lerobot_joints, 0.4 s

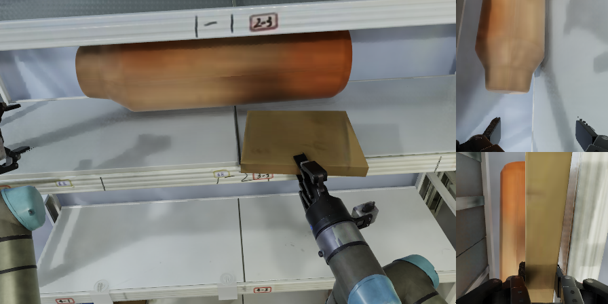R joints 112 -123 114 -180 -99 -94, 346 -118 523, 97 21 13, 13 -3 -99, 34. L joints 105 -109 74 -125 -119 -86, 422 473 612, 92 -24 -32, -33 -3 -94, 87. Camera -250 29 1032, 79 0 -61, -3 -100 -5
{"right_j1.pos": 111.7, "right_j2.pos": -122.6, "right_j3.pos": 114.2, "right_j4.pos": -179.8, "right_j5.pos": -99.5, "right_j6.pos": -93.9, "right_grip.pos": 38, "left_j1.pos": 105.4, "left_j2.pos": -109.1, "left_j3.pos": 73.6, "left_j4.pos": -124.5, "left_j5.pos": -118.5, "left_j6.pos": -85.8, "left_grip.pos": 100}

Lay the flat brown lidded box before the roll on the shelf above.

{"right_j1.pos": 84.3, "right_j2.pos": -128.6, "right_j3.pos": 113.2, "right_j4.pos": -165.3, "right_j5.pos": -64.9, "right_j6.pos": -90.4, "right_grip.pos": 0, "left_j1.pos": 105.4, "left_j2.pos": -109.1, "left_j3.pos": 73.6, "left_j4.pos": -124.5, "left_j5.pos": -118.5, "left_j6.pos": -85.8, "left_grip.pos": 100}
